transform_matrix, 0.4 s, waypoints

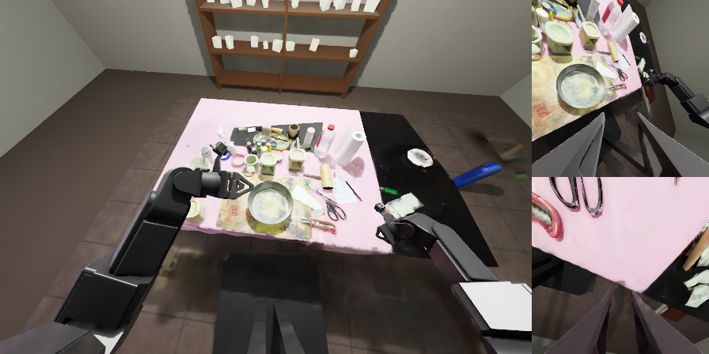R 335 -447 100, 1 0 -100, 37 -93 0, 27. L 421 83 368, 23 -74 -63, -38 -66 65, 44. Base. Camera 219 24 776, 50 0 -87, 0 -100 0
right matrix: 0.931 0.366 0.008 0.335 0.366 -0.931 0.003 -0.447 0.009 0.000 -1.000 0.100; gripper: 0.027
left matrix: 0.898 -0.377 0.228 0.421 -0.090 -0.663 -0.743 0.083 0.431 0.647 -0.630 0.368; gripper: 0.044
base: 0.000 0.000 0.000

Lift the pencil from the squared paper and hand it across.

right matrix: 0.930 0.368 0.022 0.335 0.368 -0.930 0.009 -0.447 0.023 -0.001 -1.000 0.100; gripper: 0.028
left matrix: 0.903 -0.370 0.217 0.421 -0.091 -0.659 -0.746 0.082 0.419 0.654 -0.629 0.368
base: 0.020 -0.002 0.006
